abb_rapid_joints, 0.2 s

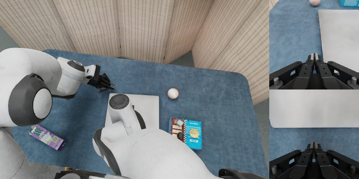R joints 57 5 -15 -149 10 147 -16, 299 36 74, -13 -2 -99, 10 -99 1, 1. L joints 8 31 -2 -120 -66 125 98, 553 163 47, 6 -76 -65, -100 -9 1, 1. Camera 153 -42 897, 43 7 -90, 17 -99 0
T_ROB_R: MoveAbsJ [57.4,5.2,-14.7,-148.7,10.0,147.1,-16.5], vmax, fine, tool0;
T_ROB_R: g_MoveTo 1.3;
T_ROB_L: MoveAbsJ [8.4,31.2,-2.1,-119.9,-65.5,124.6,98.1], vmax, fine, tool0;
T_ROB_L: g_MoveTo 1.4;

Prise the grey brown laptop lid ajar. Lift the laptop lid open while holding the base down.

T_ROB_R: MoveAbsJ [57.3,9.1,-13.6,-147.4,13.5,150.1,-19.1], vmax, fine, tool0;
T_ROB_R: g_MoveTo 0.0;
T_ROB_L: MoveAbsJ [8.5,31.0,-2.2,-120.0,-65.5,124.7,98.1], vmax, fine, tool0;
T_ROB_L: g_MoveTo 0.0;
